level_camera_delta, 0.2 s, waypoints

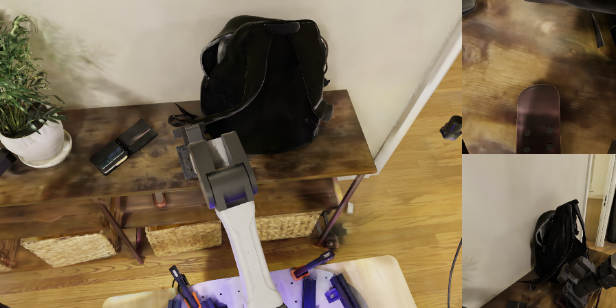R -98 985 570, -21 81 54, 94 1 35, 40. Camera 999, 1 84 54, 100 -1 0

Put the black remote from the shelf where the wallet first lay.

R498496505502500500460
